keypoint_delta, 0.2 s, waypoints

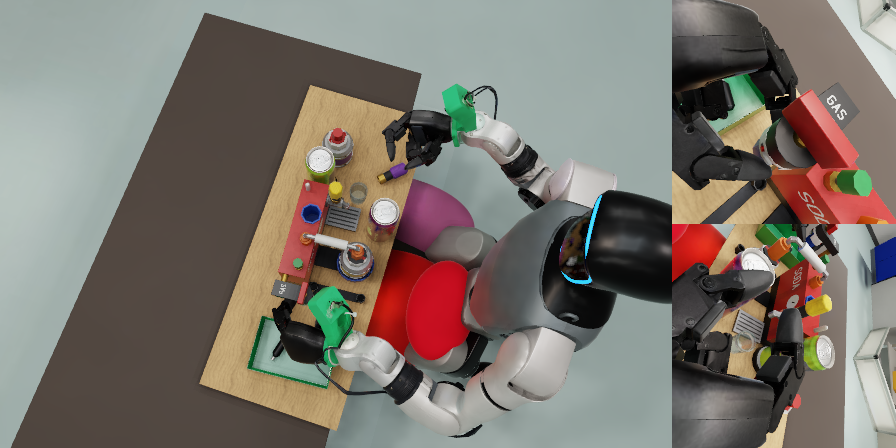R 113 897 354, -54 8 -84, -84 1 54, 24, tips 4 70 132, 2 103 125, -42 41 60. L -62 983 117, -1 62 78, 100 2 0, 23, tips 5 -70 129, 1 -102 125, -42 -41 59. Camera 1110, 0 97 26, 100 0 0

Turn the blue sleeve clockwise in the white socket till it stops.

R500500500506500496494500504t500501500i500499500 L478501502518497494565499502t500501500i500500500
